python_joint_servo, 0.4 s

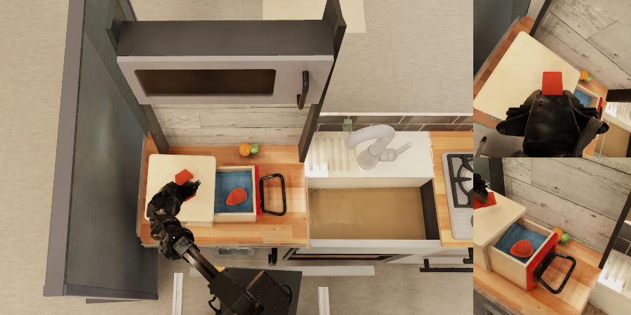R joints 48 -10 48 -45 42 46, 226 132 157, 57 -11 -81, 41 -82 40, 30. Camera 1 -1 1062, 31 3 -95, 2 -100 -2
arm.servo_j([0.841, -0.181, 0.831, -0.791, 0.728, 0.808])
arm.gripper.move(0.030)

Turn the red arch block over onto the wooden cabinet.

arm.servo_j([0.909, -0.150, 0.932, -1.150, 0.682, 1.484])
arm.gripper.move(0.000)
